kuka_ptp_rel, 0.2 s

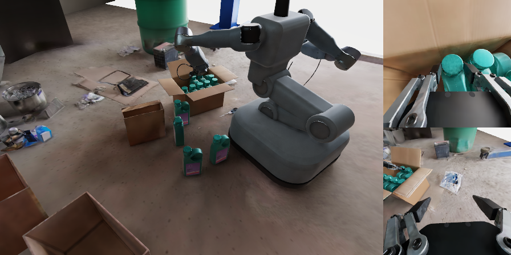R joints -122 70 70 135 27 -29 -29, 297 -337 361, 78 20 -59, 25 -97 -1, 101. L joints 162 46 -81 -96 -102 -7 -30, 566 153 218, 66 -23 -71, -33 -95 -1, 48. Camera -709 1080 1105, 60 -43 -68, -58 -81 0

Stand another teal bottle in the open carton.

L: PTP_REL {A1 -0.08, A2 0.11, A3 0.01, A4 -0.04, A5 -0.18, A6 0.03, A7 -0.16}
L: GRIP(61.0)
